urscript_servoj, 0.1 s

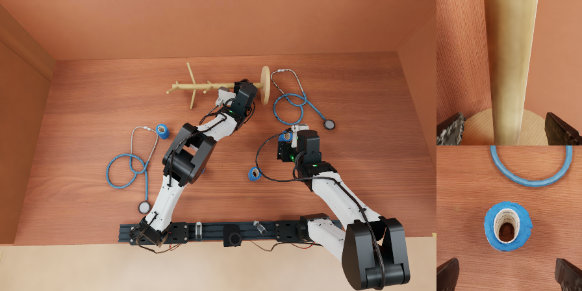R joints 7 72 26 -5 4 4, 305 -228 75, 63 0 -78, 1 -100 0, 75. L joints -36 138 93 14 -19 -108, 546 -72 79, 85 -20 -48, 49 1 87, 61. Camera 26 32 905, 32 1 -95, -2 -100 -2
servoj([0.1205, 1.2629, 0.4571, -0.0826, 0.0647, 0.0773]) # right
rq_move(51) # right
servoj([-0.6340, 2.4031, 1.6239, 0.2392, -0.3325, -1.8909]) # left
rq_move(89) # left

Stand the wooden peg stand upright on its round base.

rq_move(53) # right
servoj([-0.6272, 2.4309, 1.6601, 0.2408, -0.3222, -1.8794]) # left
rq_move(135) # left
